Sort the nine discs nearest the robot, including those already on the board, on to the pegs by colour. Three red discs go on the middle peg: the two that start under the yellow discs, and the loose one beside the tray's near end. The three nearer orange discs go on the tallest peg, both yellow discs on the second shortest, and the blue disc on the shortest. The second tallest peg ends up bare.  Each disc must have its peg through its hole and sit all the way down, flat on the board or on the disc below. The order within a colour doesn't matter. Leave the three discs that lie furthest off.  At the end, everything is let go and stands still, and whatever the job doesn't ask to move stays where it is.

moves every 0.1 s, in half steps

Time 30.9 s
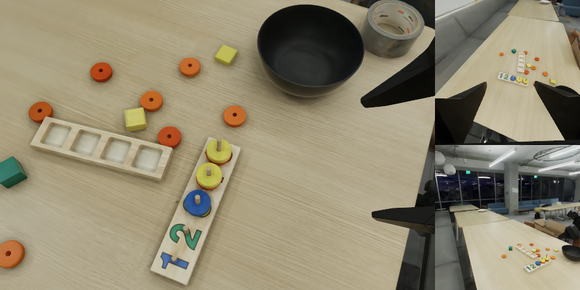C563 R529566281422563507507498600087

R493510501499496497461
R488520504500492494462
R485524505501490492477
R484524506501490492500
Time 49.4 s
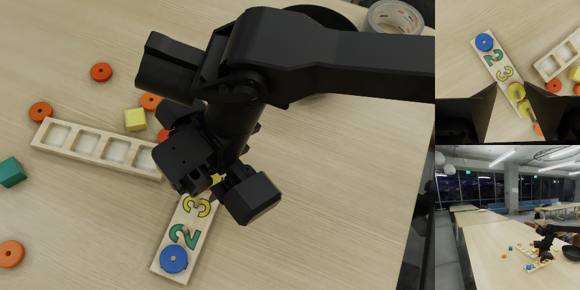C563 R495627298474595483440498580048

R503502508
R505502509
R503500508
R505502509
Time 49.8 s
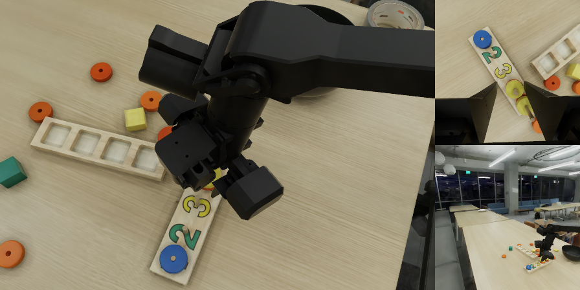C563 R495627300474595483440498580048

R503500508
R505502509
R503502508
R505502509
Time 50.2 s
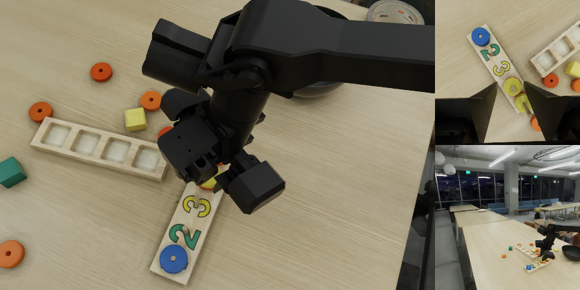C563 R496627302474595482440498580048

R503502508
R505502509
R502500505
hold
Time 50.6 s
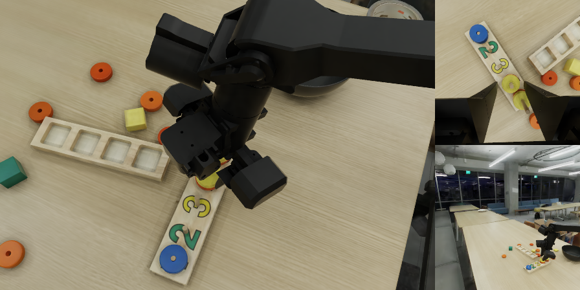C563 R497627303474595482440498580048

hold
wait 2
R500504500
R498508499
R498512499
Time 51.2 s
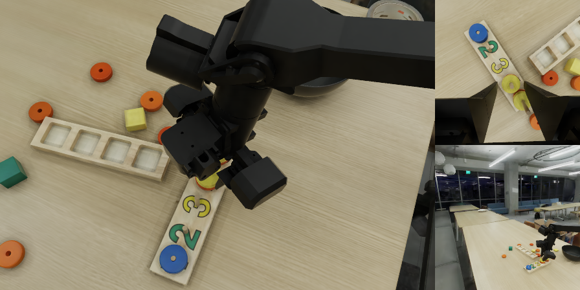C563 R496628303474595482440498580048

R499510497
R501508498
R501508498
R498508499
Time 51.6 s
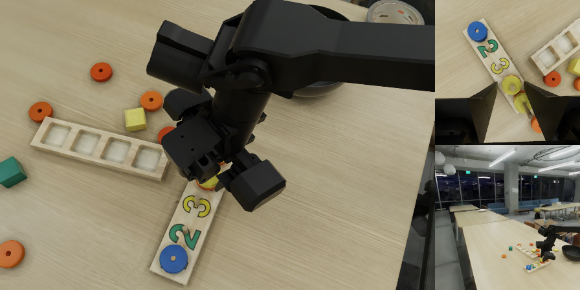C563 R496630303474595482440498580048

R500510500
R500510500
R500508500501500498494
R500502500501500498494
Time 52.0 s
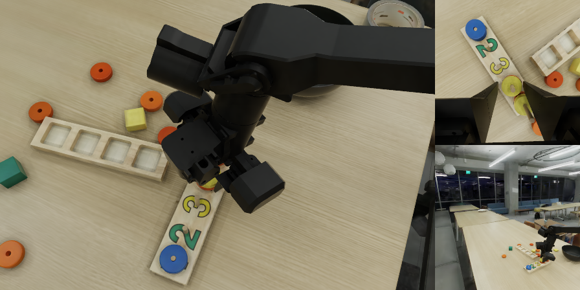C563 R496631303474595482439498580042

R500502500500500500489
R500502500500500500489
R500502500500500500489
R500502500500500500489
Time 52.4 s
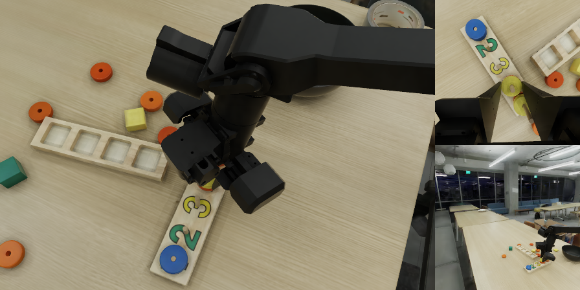C563 R496631303474595482439498580034

R500500500500500500489
R500500500500500500489
R500500500500500500489
R500500500500500500505
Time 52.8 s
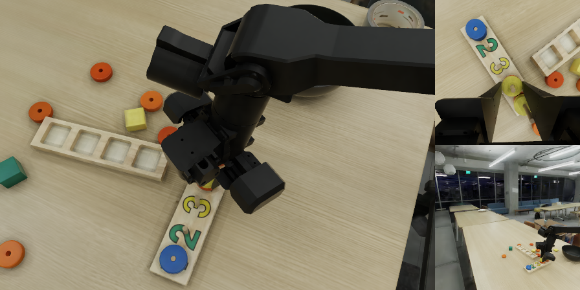C563 R496631303474595482439498580032

hold
hold
hold
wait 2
R500484500
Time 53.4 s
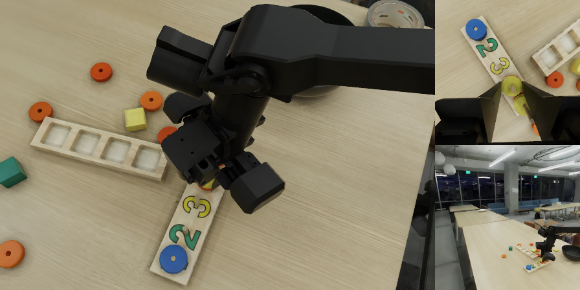C563 R496631303474595482439498580033

R501466498
R501456498
R500456500
R499468493
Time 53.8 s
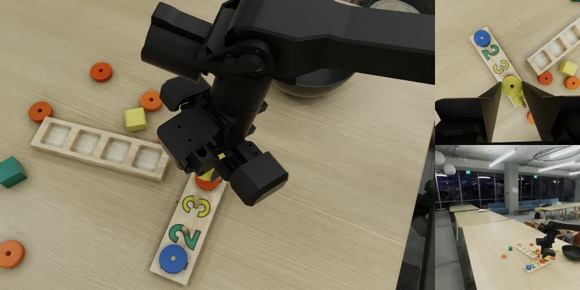C563 R496623303474595483439498580033

R497480486
R494494478
R490500476
R489506474
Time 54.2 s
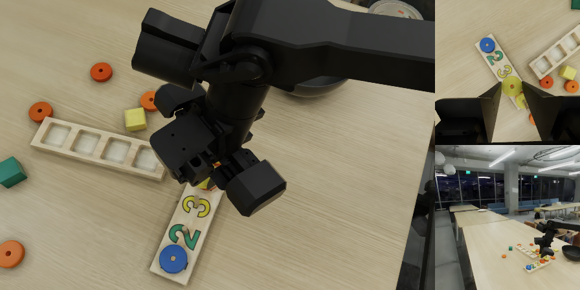C563 R495621298475595483439498580033

R489506474
R489508474
R489508474
R490506476
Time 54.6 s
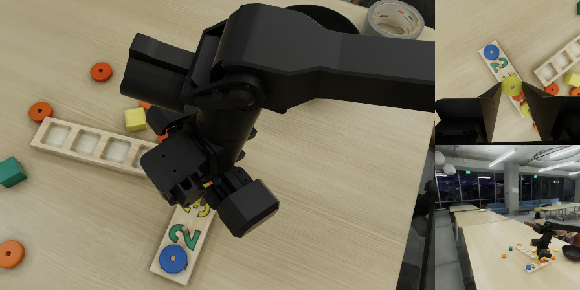C563 R493623293475595483439498579033

R491506479
R493506482
R493504482
R494504482
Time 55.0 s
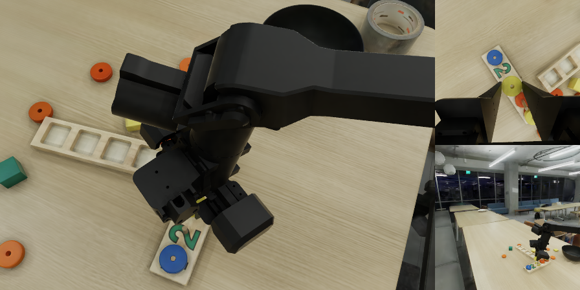C563 R491624289475595483439498580033

R495504487
R494504489
R496506490
R498504490
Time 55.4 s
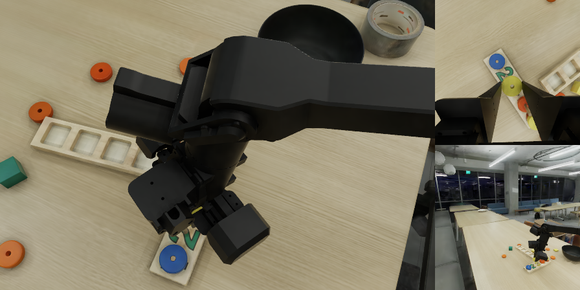C563 R490624287475595483439498580033

R498502490
R497504492
R497502492
R497504492
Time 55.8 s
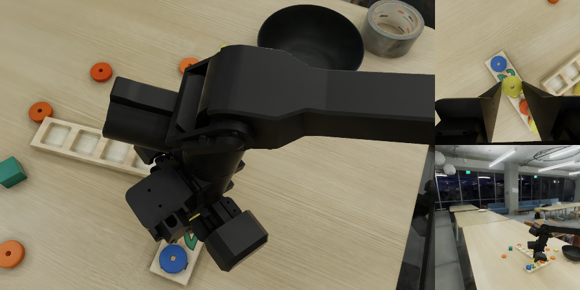C563 R490625285475595483439498580033

R497502492
R498504495
R498506495
R498508495
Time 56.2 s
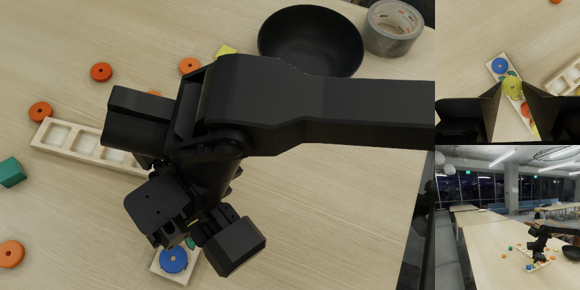C563 R489626284475595483439498579033

R498508495
R499508497
R499510497
R501506498
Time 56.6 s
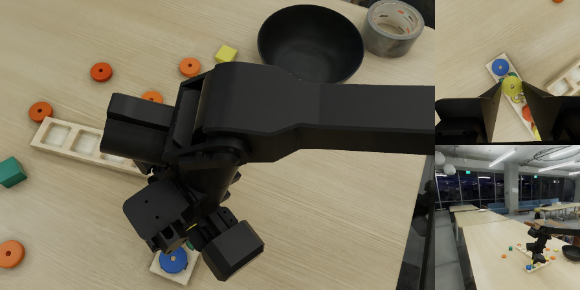C563 R489627283475595483439498579033

hold
hold
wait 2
R500504500
R498506499
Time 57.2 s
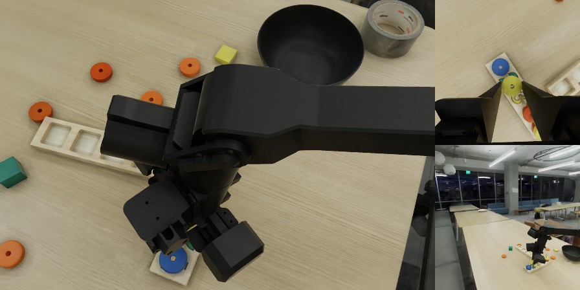C563 R489628283475595483439498580033

R498506499
R500506500
R500508500
R500508500
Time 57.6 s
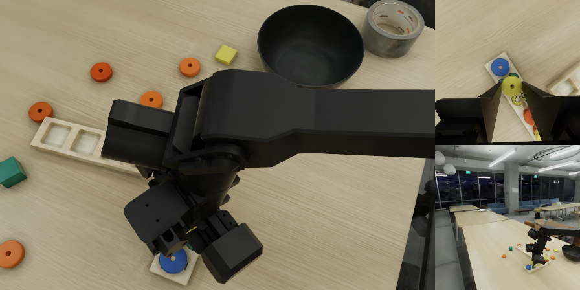C563 R489629283475595483439498580033

R500508500
R500508500
R500508500
R500508500
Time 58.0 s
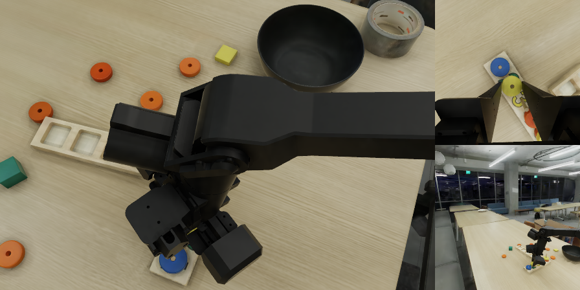C563 R489631283475595483439498580033

R500510500
R500508500
R500508500
R498508499
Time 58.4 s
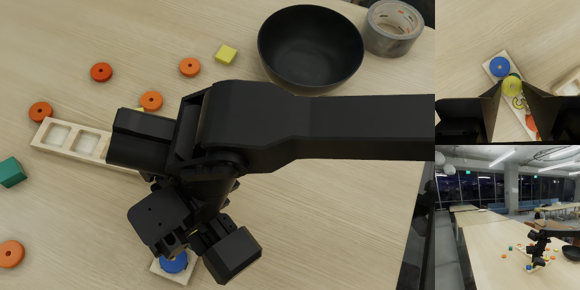C563 R489633283475595483439498580033

R500504500497500501515
R500500500497498501515
R500500500500500500510
hold
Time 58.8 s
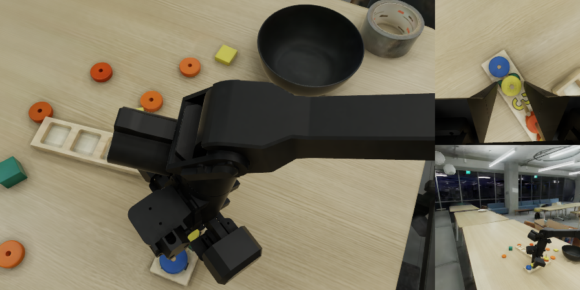C563 R489633283475595482439499580048

hold
hold
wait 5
R500490500
R500482500
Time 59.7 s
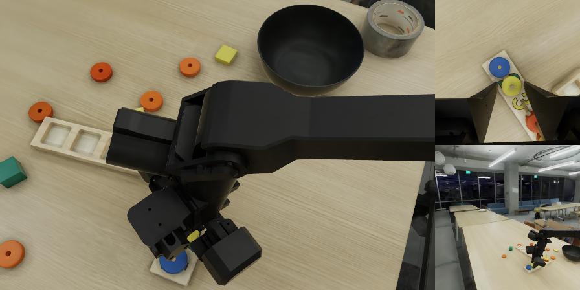C563 R489632283475595483439498579048

R500474500
R500474500
R503476503
R503478508
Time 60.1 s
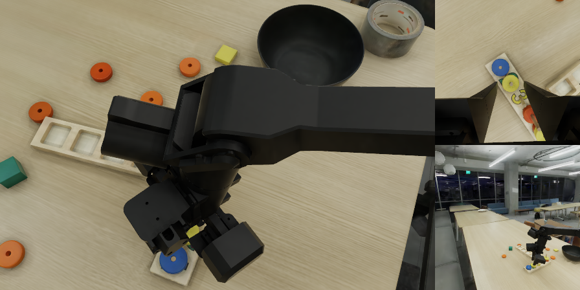C563 R489627283475595483440499580048

R506482516
R509486521499498502500
R510494524497498503500
R511498526497498503500
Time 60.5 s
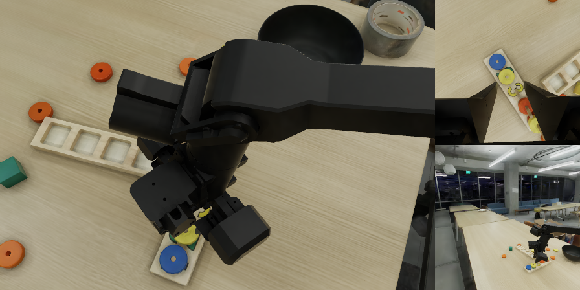C563 R491625288474595481439499579048

R510498528498498504500
R506498518
R506498516499498502500
R509500521497498503500
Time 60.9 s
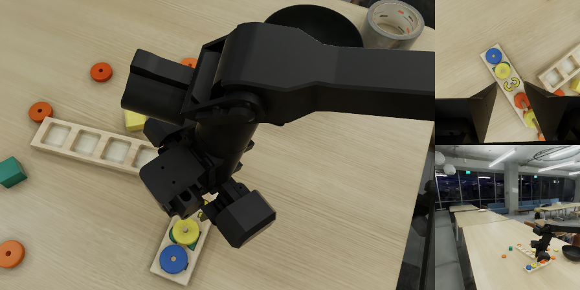C563 R492625292472594480438499578048

R513500527
R512500529498498504500
R511498526498496504500
R511500526
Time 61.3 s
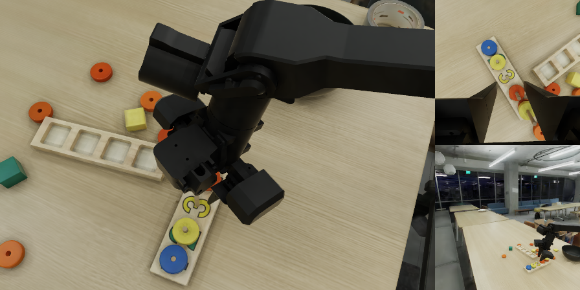C563 R494625297470593477437499578048

R510500528497498503500
R511500526
R510500522498498504500
R510500524498498504500
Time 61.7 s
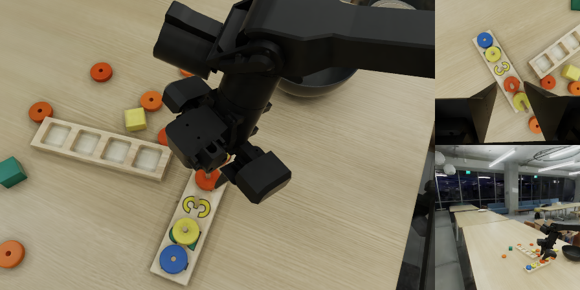C563 R496625302469592476436499577048

R509500521
R507498520498498504500
R506500518
R506502516497498501500
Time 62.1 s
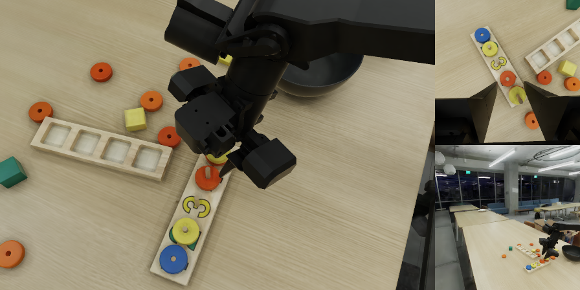C563 R498625306467591474435499576048

R505498515
R506500511499498502500
R504500510
R503502508
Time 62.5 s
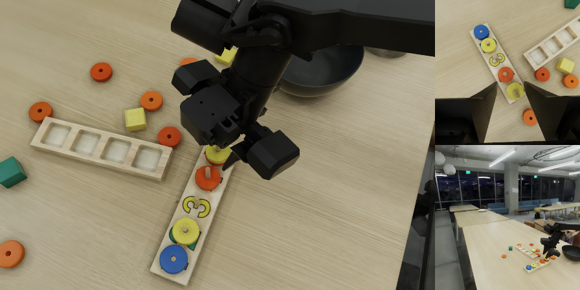C563 R499625309467590473435499576048

R501498507
R503500508499498502500
R503500508
R503504508
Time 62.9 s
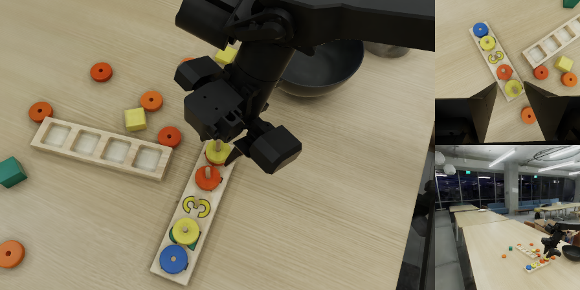C563 R499625310466590472434499575048

R503502508
R501502507497500501500
R502502505
R502506505
